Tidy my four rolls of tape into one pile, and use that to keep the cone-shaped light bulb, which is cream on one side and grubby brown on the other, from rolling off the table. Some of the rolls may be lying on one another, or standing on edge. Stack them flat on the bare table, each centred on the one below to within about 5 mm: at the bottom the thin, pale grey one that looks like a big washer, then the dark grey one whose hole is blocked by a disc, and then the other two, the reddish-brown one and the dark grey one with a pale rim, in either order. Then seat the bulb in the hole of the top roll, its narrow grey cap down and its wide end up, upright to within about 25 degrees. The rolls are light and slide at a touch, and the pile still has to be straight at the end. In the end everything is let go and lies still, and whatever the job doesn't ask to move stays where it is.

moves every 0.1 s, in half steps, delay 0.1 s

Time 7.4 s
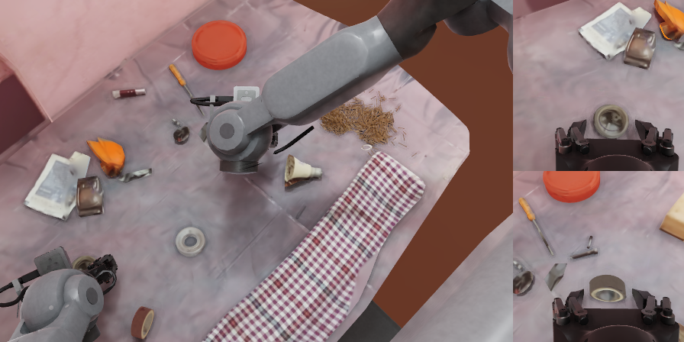C564 R494736386500588548600501497073e565620372 L418741318476586544588501547073e429627212

R500500500500500500460 L500500500499502499460
R500500500500500500460 L497500500500500500460
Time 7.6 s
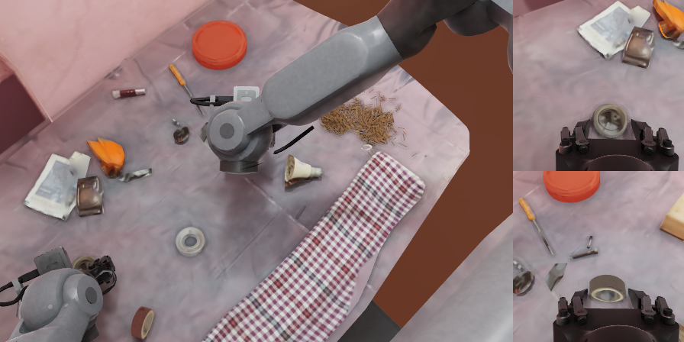C564 R494736386500588548600501497049e565620372 L418741319476587544589500547047e429627212

R500500500500500500460 L500502500500500500460
R500500500500500500460 L501502499500500500460
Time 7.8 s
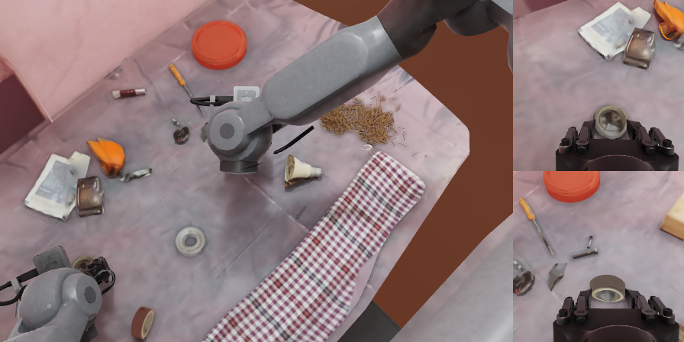C564 R494736386500588548600501497049e565620372 L418741319476587544588501547047e429627212

R500500500500500500460 L501500499500500500460
R490478490496502502490 L526478505
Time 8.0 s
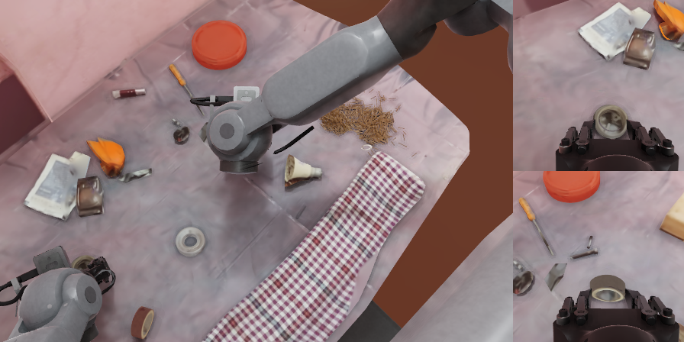C564 R494736386500588548600501497049e565620372 L418741319476587544588501547047e429627212

R481456479493504502490 L551454512
R478460485486508506490 L572458526
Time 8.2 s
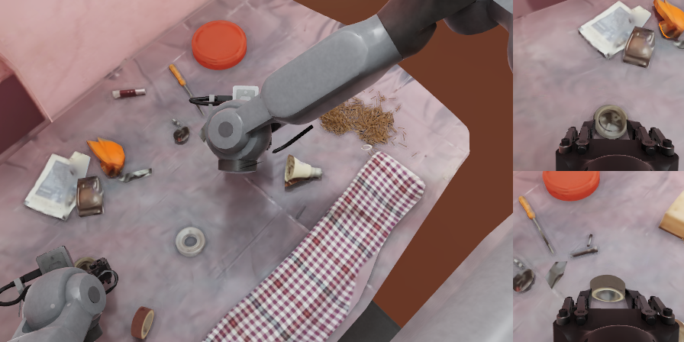C564 R493733384501589545600501495049e565619372 L423737318475587543588502547047e429627211

R483480492479510511490 L573476530
R494492500478512512490e547518505 L577490526
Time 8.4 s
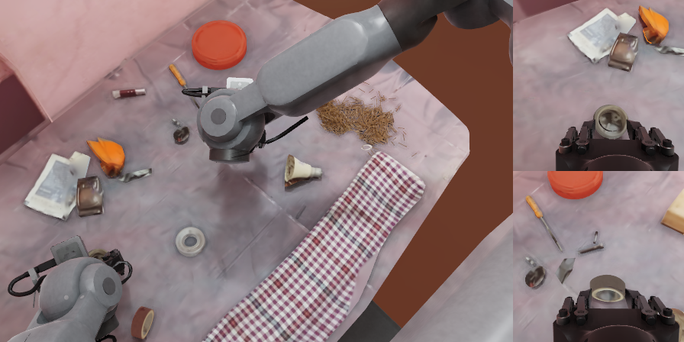C564 R490731382499592538600504493049e567618373 L429735321475587543588502547047e430628213

R494496497478514512490e548528501 L579492524
R492500488476516511490 L576490524
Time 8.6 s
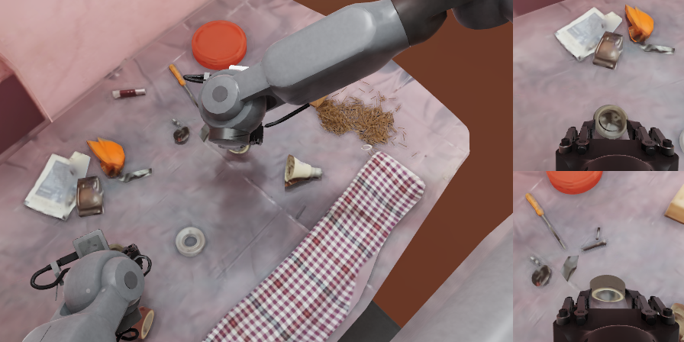C564 R489730381496595531599508488049e571620373 L437734323475587543588502547047e430630215

R491498489478514509490 L563492520
R485496489476514511490 L563492520
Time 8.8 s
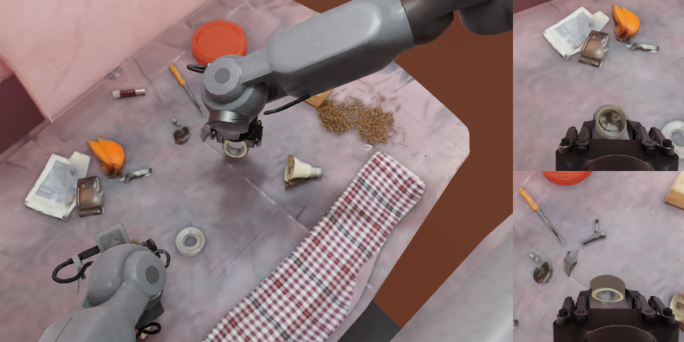C564 R488730379494597523598510483049e574622373 L443734325476587544588501547047e431631217

R483496486474516514490e536544487 L567492522
R488496492482512508490e532550483 L556494516
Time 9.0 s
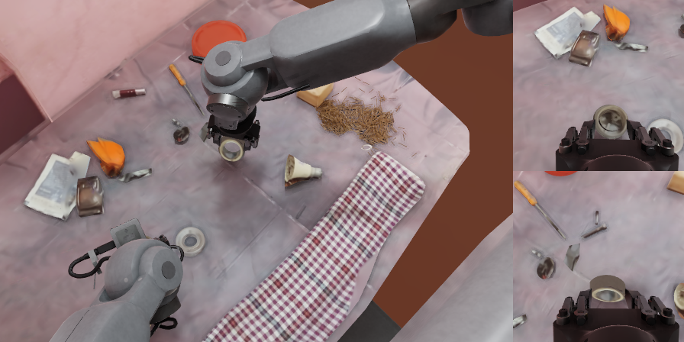C564 R485729377490598514597513478049e577625372 L450734327475587543588502547047e432633220

R492502485478514509490 L550494517
R479498475471516514490 L553492517
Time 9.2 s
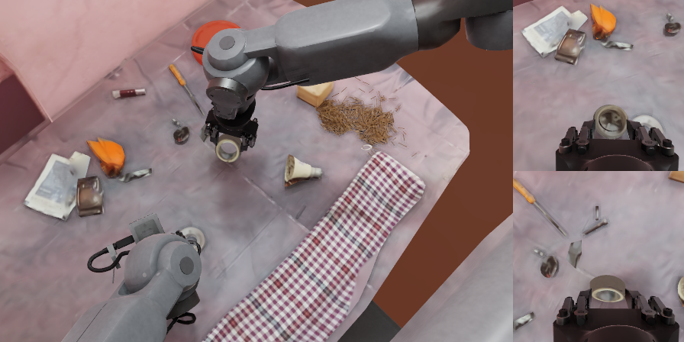C564 R484729374488599507595514473049e579629371 L453733328475587543588502547047e433635222

R478494482468518514490 L559502519
R480496484468518514490e522548477 L543514513
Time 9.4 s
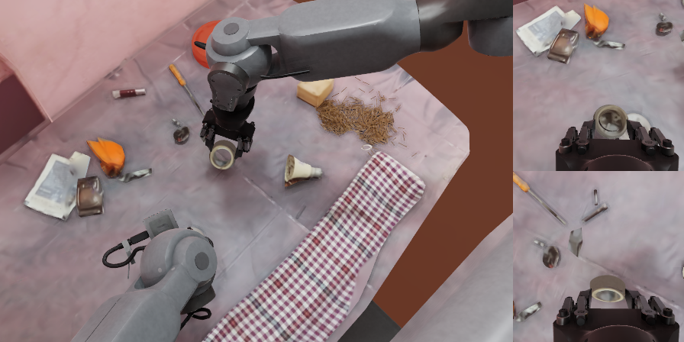C564 R481728371482598496593515466050e581632370 L460733330476587544589501546047e434637225

R478496482467518515490e523560469 L529520507
R476500473464518515490 L524520506
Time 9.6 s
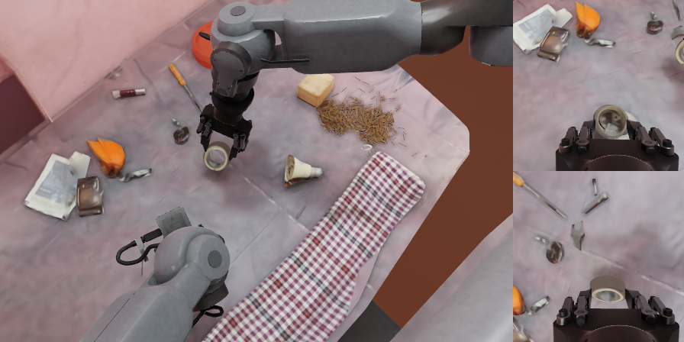C564 R478728370476596486590516459050e583636367 L463735331476587544589500547047e436639226

R475498471467518515490 L519516506
R475496471467518515490 L513512504
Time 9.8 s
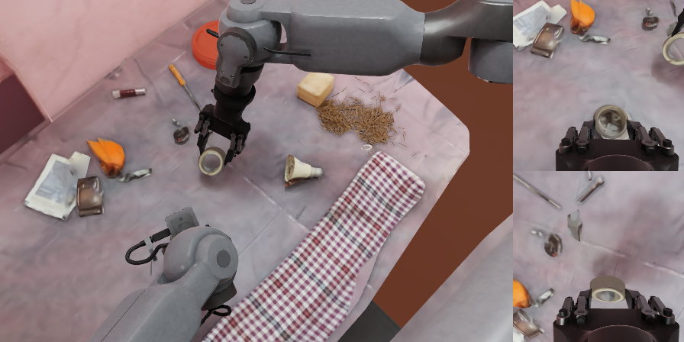C564 R476727368470593477586516452050e584642363 L466737331476587544589500547047e437641228

R475498468464518515490e495572444 L509508503
R472498468464518515490e488568440 L504504501
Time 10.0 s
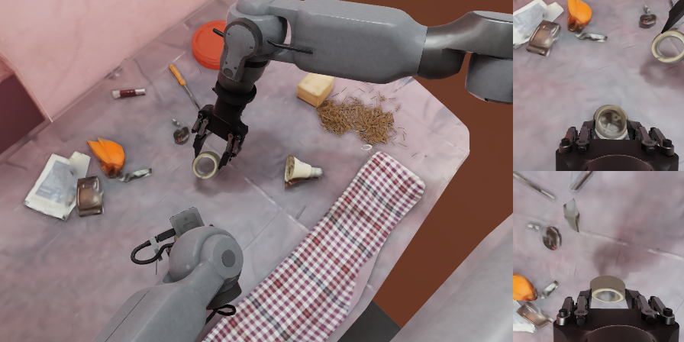C564 R473726365464587468583514446050e584649358 L467738332476587544589500547047e437641228

R471498467464518515490
R471496467464516515490 Le505508494
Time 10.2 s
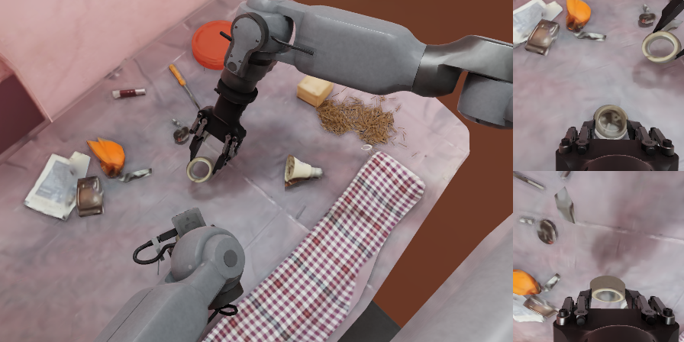C564 R470726362457581460578512439050e582655353 L467738332476587544589501547047e438642228

R475496471468516514490 Le505508494
R475496474472514512490
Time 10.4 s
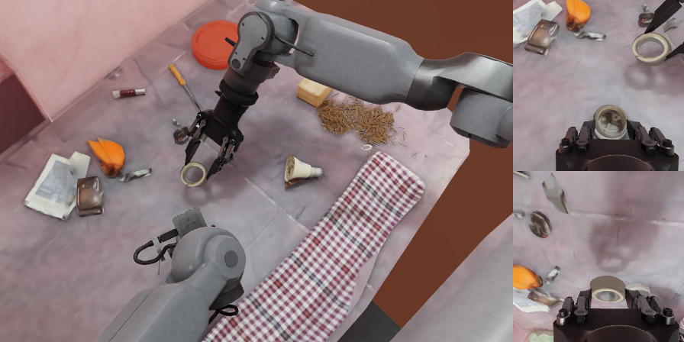C564 R468726360450574454574508434050e581659348 L467738331476587544589500546047e438642228

R481496477478510509490
R488496486487506505490
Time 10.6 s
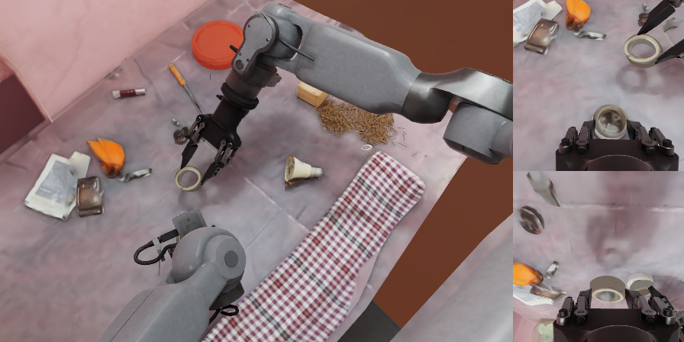C564 R466725357446568450572506431050e579661345 L467738332476587544589501547047e438642228

R491496489489504506490e480520468
R490496490489506506490e476522464
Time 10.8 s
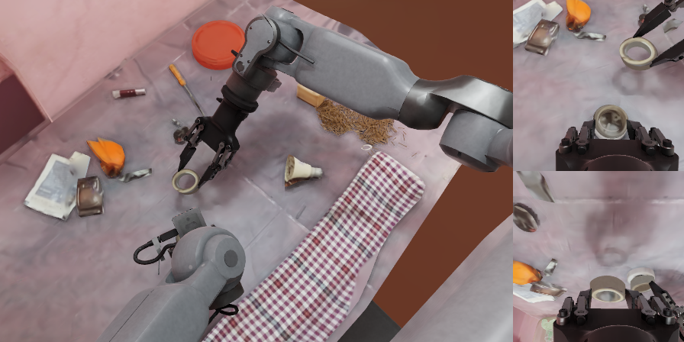C564 R466725357445566449571505430050e578663342 L467738332476587544588500547047e438642228

R487496488486508506490
R490496488487504505490
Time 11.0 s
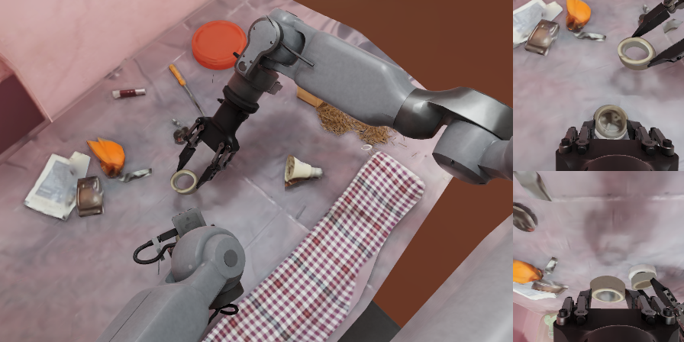C564 R464725355442562447569503428050e576665340 L467738332476587544588500547047e438642228

R493498493489504503490e479510478
R493496493490504505490e478512474
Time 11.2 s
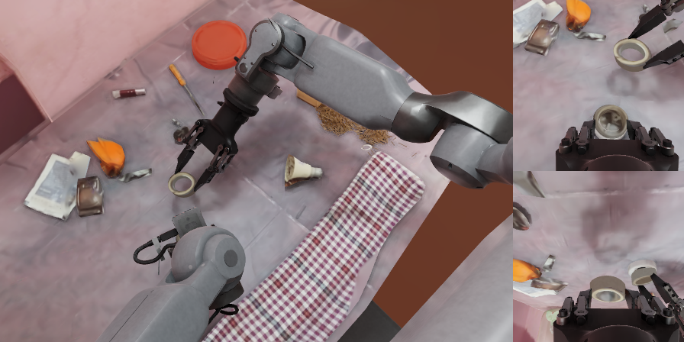C564 R464725355441560446568501427050e574666338 L467738332476587544588500547047e438642228

R487492491490506505490
R496498493494502503490
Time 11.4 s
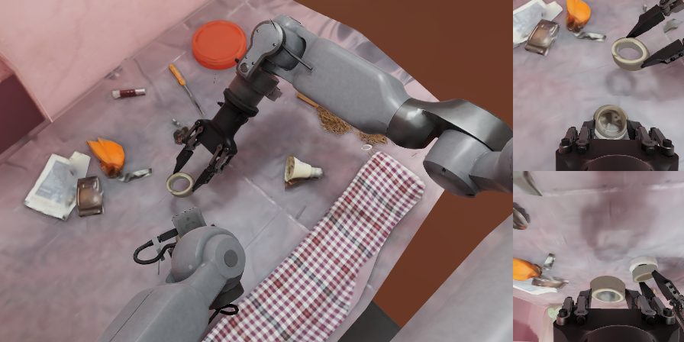C564 R463724354439557445567500426050e573666336 L467738332476587544588500547047e438642228

hold
hold
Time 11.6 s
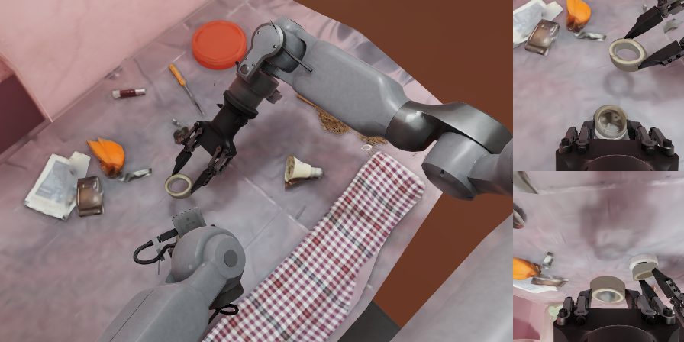C564 R463724354439557445567500426050e573667336 L467738332476587544588500547047e438642228

hold
hold
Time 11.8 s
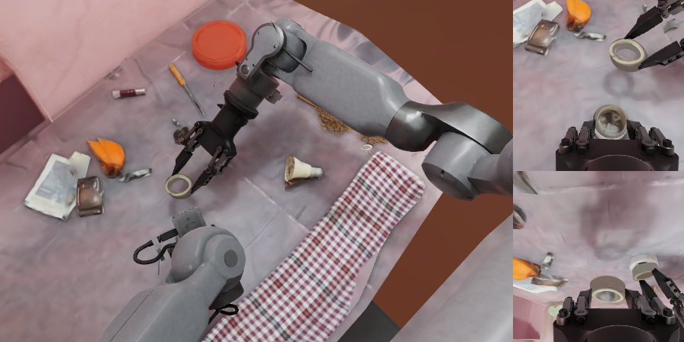C564 R463724354439557445567500426050e573667336 L467738332476587544588500547047e438642228

L500500500500500500527
L500500500500500500527
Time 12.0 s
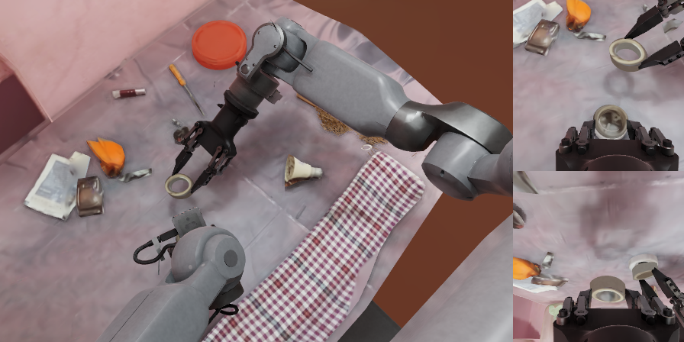C564 R463724354439556445567500426050e573667336 L467738332476587544588500547048e438642228

L498474487501498501523
L495448473501496501507
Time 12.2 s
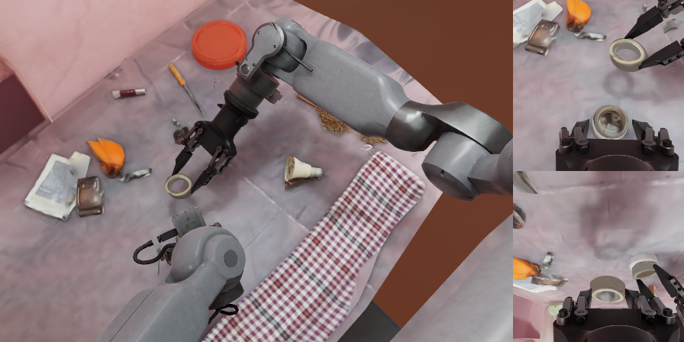C564 R463724354439556445567500426050e573667336 L466737331476587544588501547068e438642227

Re490504488 L504458484
R505502474499494499490e494510480 L502478489509488505500
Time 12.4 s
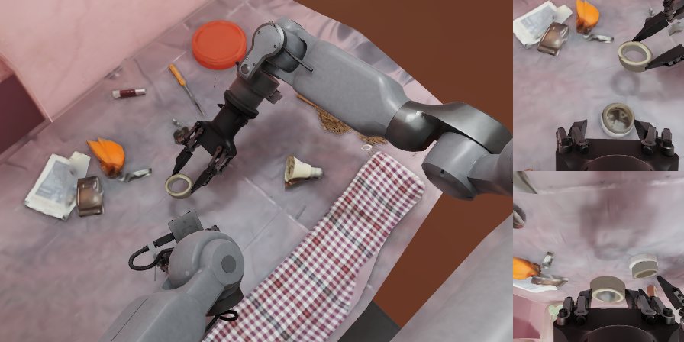C564 R463724354439557445567500426050e572667335 L465732328474586544587501548071e437641224

R507504443499488499490 L496492475513476512500
R513508430500484500490 L501498455512474514500
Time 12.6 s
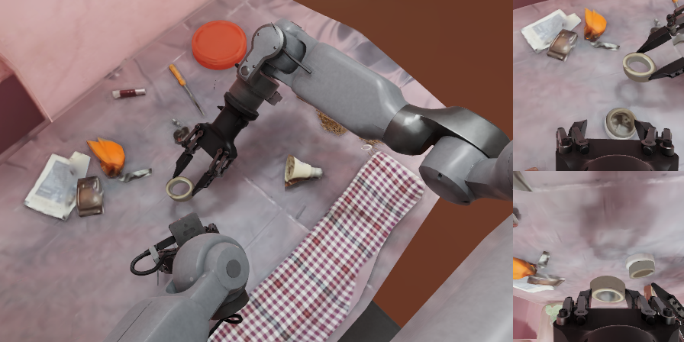C564 R463724349441556442570499428050e572668333 L463730326465582546582503557071e438642222

R513508430500484500490 L498500446512474514500
R514514442501486499490 L495500444513472512500e528536464
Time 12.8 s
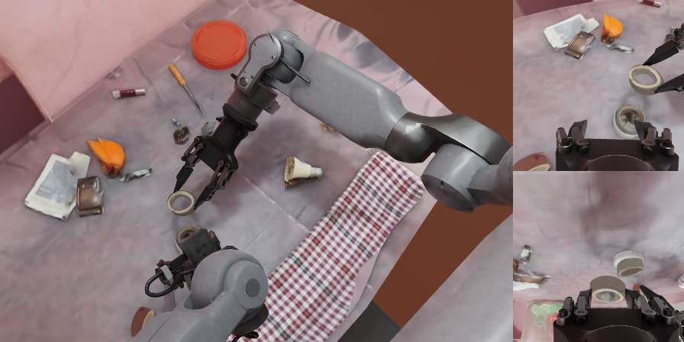C564 R464725344443556439573499431050e573669331 L462730323458579545577505563071e439645220

R510516452501488499490 L495502441512472514500e533538462
R507522466501492499490 L495500444512472514500
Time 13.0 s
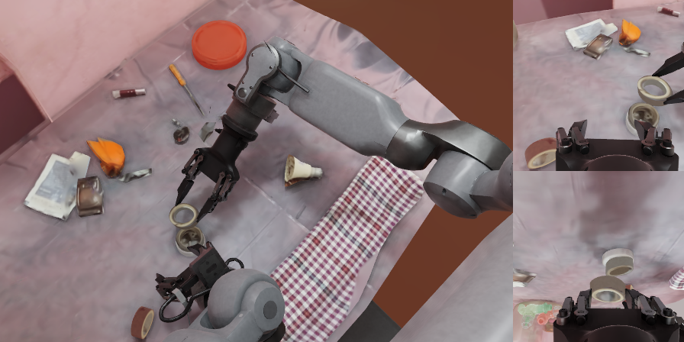C564 R466727337447556437576499435050e573670329 L460729315446572543567506574071e443649216

R506526476500494500490 L495500446513472512500
R504518487e504498504 L503502467506484505500
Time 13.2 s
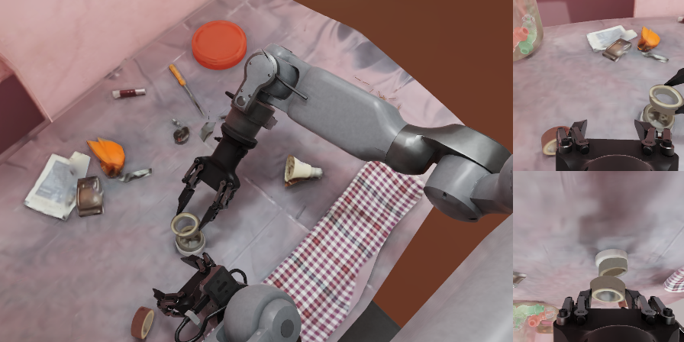C564 R466728335448556436577499437050e573670329 L458729311439568541561506579071e445651214

R504510496e504498507 L511506488e512512490
R506506505 L503500503e507506493
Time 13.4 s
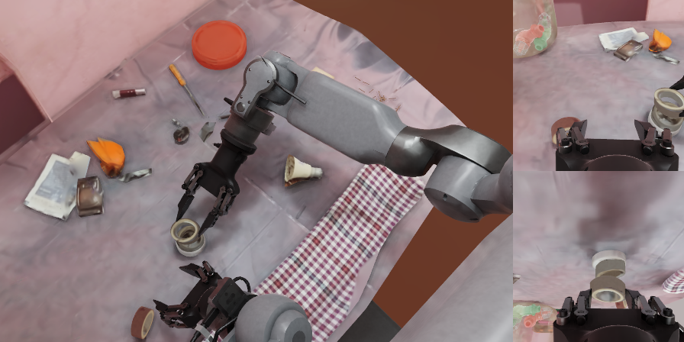C564 R466730333448555435578499437050e573670329 L459729308437567539557506582071e447653213

R504504507
R503502506
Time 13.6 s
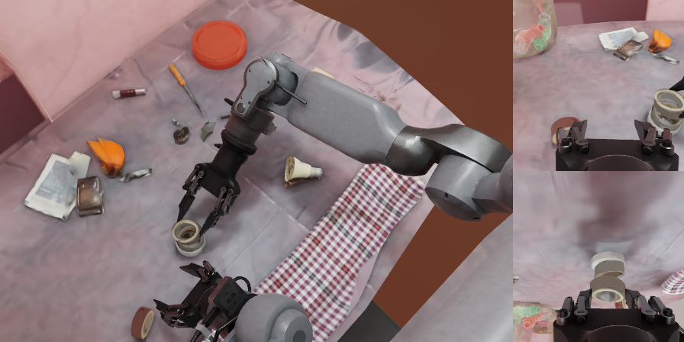C564 R466730333448555435578499437050e574670329 L459729308437567539557506582071e447653213

R503502506
R502500504
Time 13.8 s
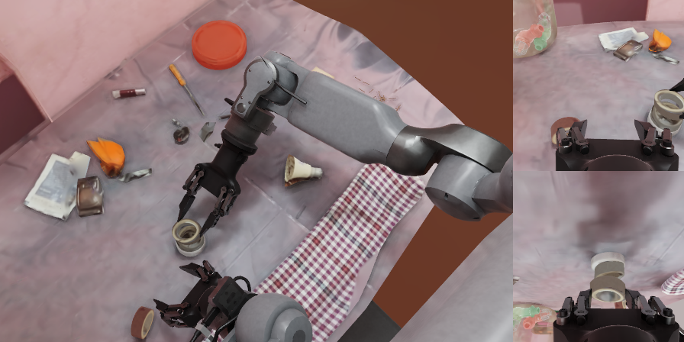C564 R466730333449556435578499437050e574670329 L459729308437567539557506582071e447653213

hold
hold
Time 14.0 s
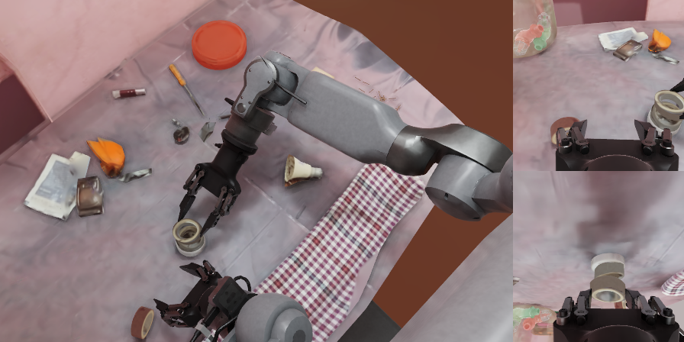C564 R466730334449556435578499437050e574670329 L459729309437567540557506582071e448654212

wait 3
R503508497503498497490 L494498478507488507500
R503514494504498496490 L486496454512476514500
R501510493 L491504442510476512500
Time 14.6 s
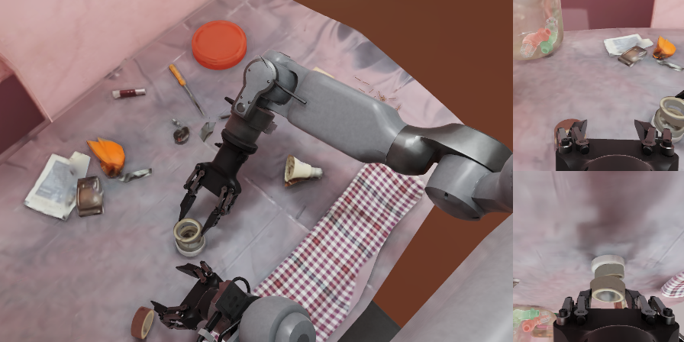C564 R467731334450558436578498438050e574670329 L457727306430560539551504586071e455658207

R501506493 L491512439507474507500
R501506493 L487500461506480508500e587534445
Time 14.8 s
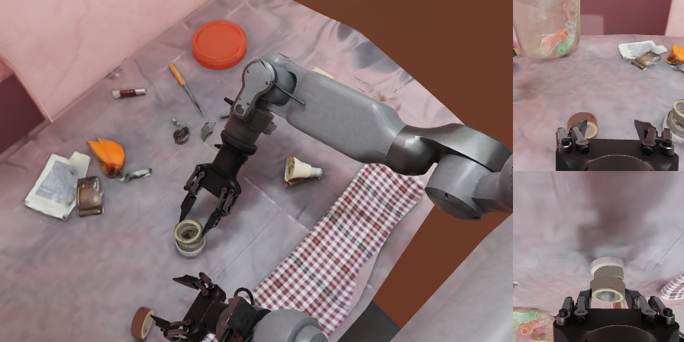C564 R467732334450558436578499438050e574670329 L456728300425557534543503590071e465664198

R500504494 L496504475503488503500e565524462
R500504494 L496504477503490503500
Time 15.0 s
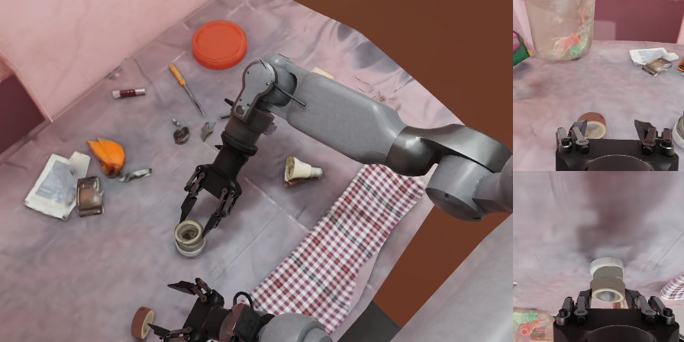C564 R467732333450558436578498438050e574670329 L456728298423555532539502592071e471667195

R500504494 L492498479504490507500
R500502494 L494500480503492506500e547512476
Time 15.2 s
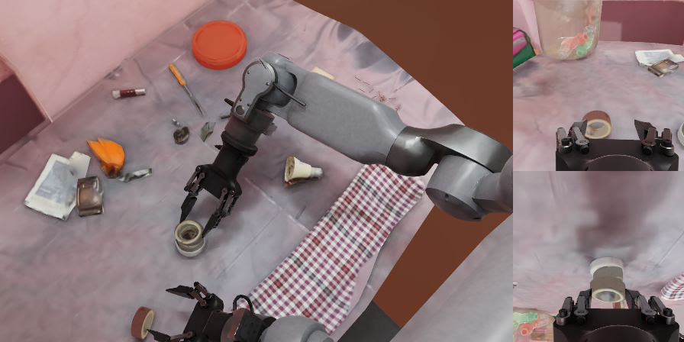C564 R467732333450558436578498438050e574670329 L455728296420553530536501593071e475668193

R498502496 L495502482503492503500e554512474
L497504483501492501500
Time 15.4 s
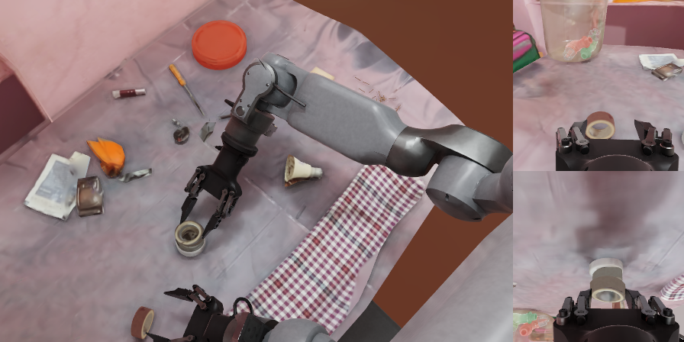C564 R467732333450558436578498438050e574671329 L455728295419551529534501594071e479669191

L497500486502494504500
L495498487502494504500e547508481
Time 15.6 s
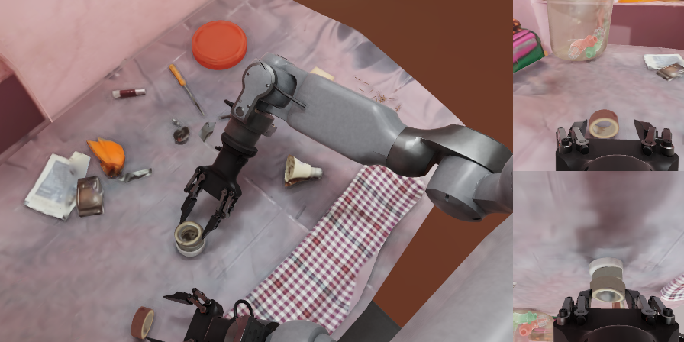C564 R467732333450558436578499438050e574671329 L454728294418550527532500595071e483670189

L497502486503494503500e560508477
L498504485501494501500
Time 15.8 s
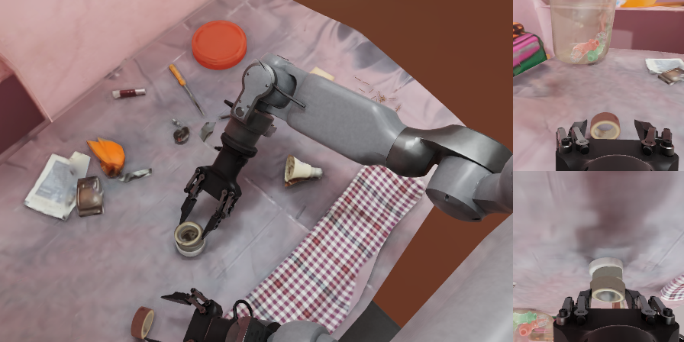C564 R467732333450558436578498438050e574671329 L454728293417549527530500595071e487670188

L495502490
L497498497e515502495
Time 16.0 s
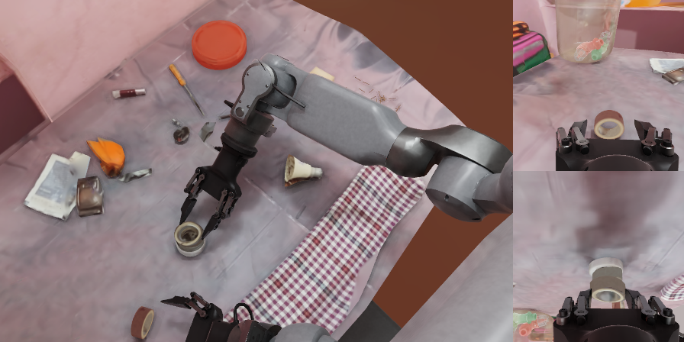C564 R467732333450558436578498438050e574671329 L454728292416549526529500596071e489670187

Le514502494
hold
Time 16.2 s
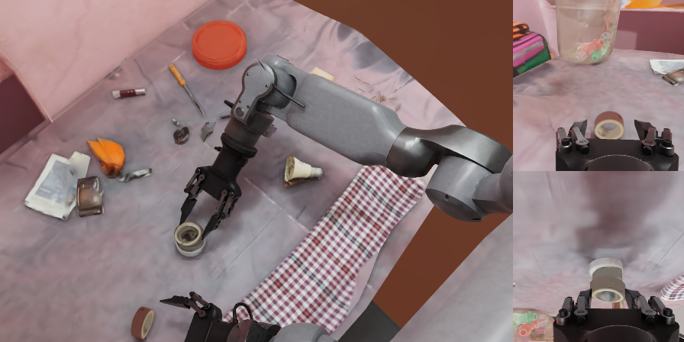C564 R467732333450558436578498438050e574671329 L454728292416549526529500596071e490671187

hold
hold
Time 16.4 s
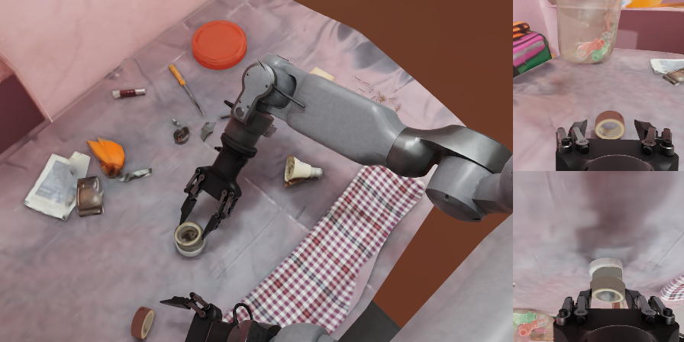C564 R467732333450558436578498438050e574671329 L454728292416548525529500596071e491671187

hold
hold
R500500500501500499524
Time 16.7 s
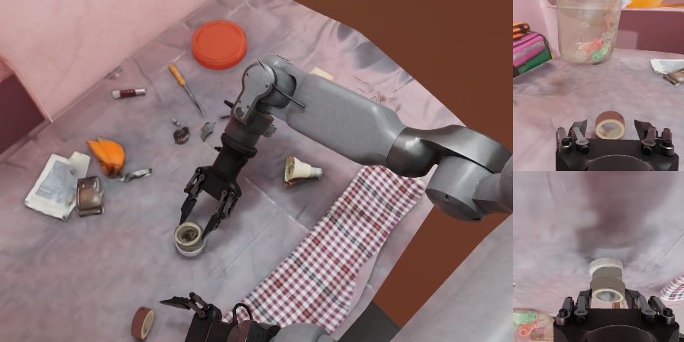C564 R467732333450558436578498438050e574671329 L454728292416548525529500596071e491671187

R500498500501500499524
R512472514504498504521 L492512503e541506492
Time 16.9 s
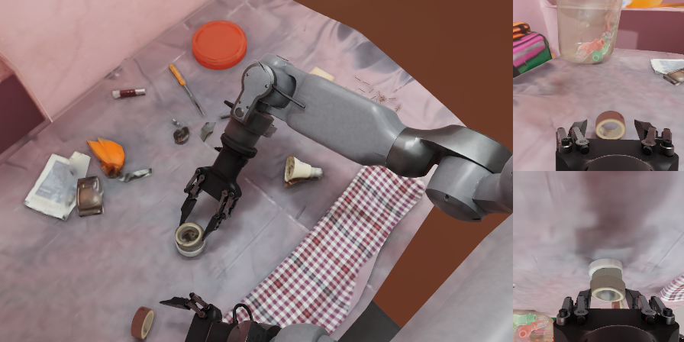C564 R467732333451559436578498438066e574671329 L454728292416548525529500596071e492671186

R525450526509498505506 L485524505e552508494
R525460529507500504500 L487528493
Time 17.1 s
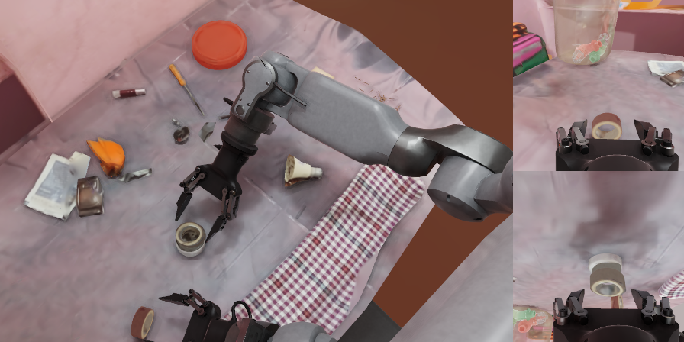C564 R468729334450559436579501439072e575671329 L453729293416548527530499595071e495671186

R522474523517498511500 L483526498499498499500
R521480522529496516500 L480530504e528506505
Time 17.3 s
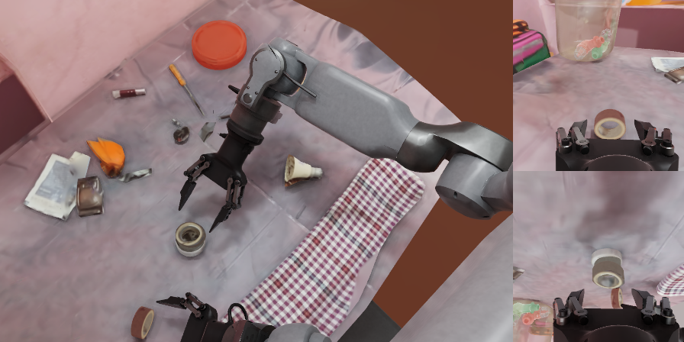C564 R470724337448560439579508440072e580671329 L451732293417549526529499596071e498672186

R529480527535496519500e578502502 L479528502e534506504
R535484530533496520500e585498503 L486528495
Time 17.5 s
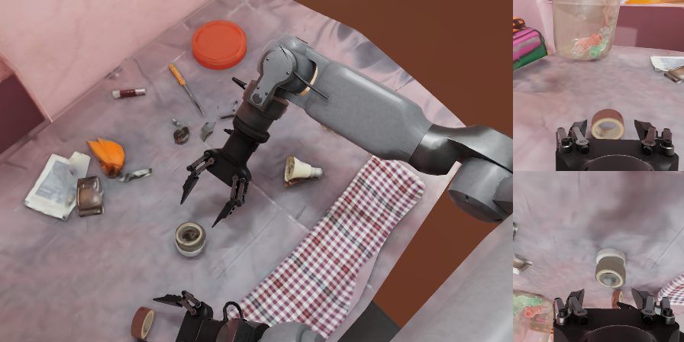C564 R471721339444563446579521442072e586672329 L449735294417549526529499596071e500672187

R541492527533494517500 L489518498
R535494524535494516500 L492512500
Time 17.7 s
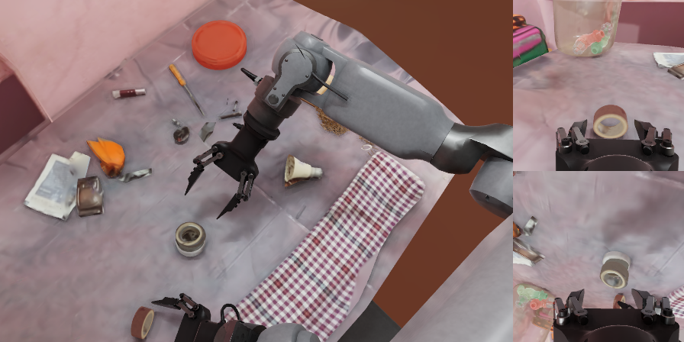C564 R474720342440565453578534448072e594672328 L448736293417549526529499596071e501672187

R531492523535494519500 L496506502e518502501
R531494523533494520500 L499504499e521502501
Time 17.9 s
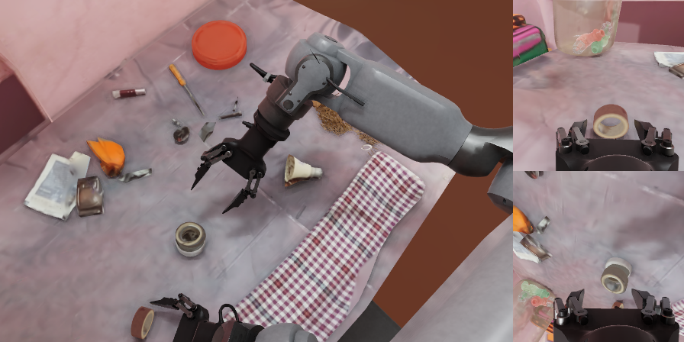C564 R476719345436566460576546455072e600671327 L447737294416549526529499596071e502673187

R533496523533496517500 L501504496
R535496524532496516500 L500502497
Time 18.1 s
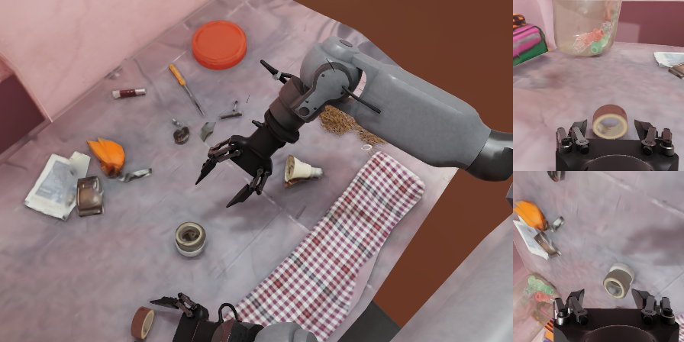C564 R478718347432566467573557462072e606671325 L448737294417549525529499596071e504673187

R535494524533492517500e576478500
R538498527533492517500e580468509
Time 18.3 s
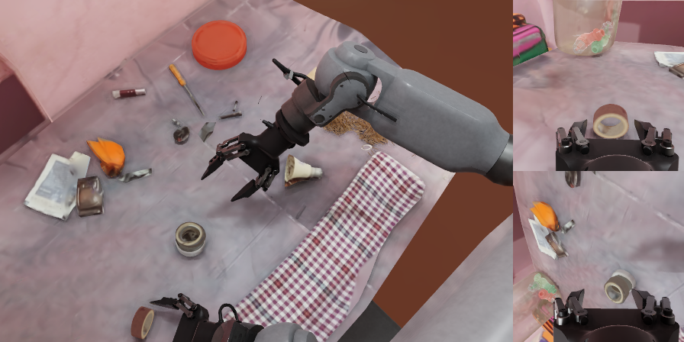C564 R480717350428563473569566471072e613669324 L448737294417549525529499596071e504673187

R539502523533490512500
R537502519530488509500
